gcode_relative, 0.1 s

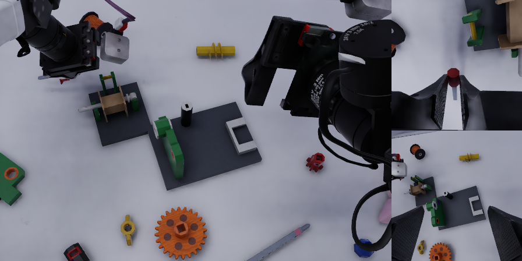R 306 -125 299, 88 21 -43, 10 -96 -26, 89. L 471 209 73, 25 -31 -92, -97 -7 -23, 15. Camera 3 12 706, 47 -5 -88, -1 -100 5

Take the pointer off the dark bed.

T2 G91 G1 X-3.2 Y5.0 Z-2.6 A0.8 B1.2 C-1.0 S0.0
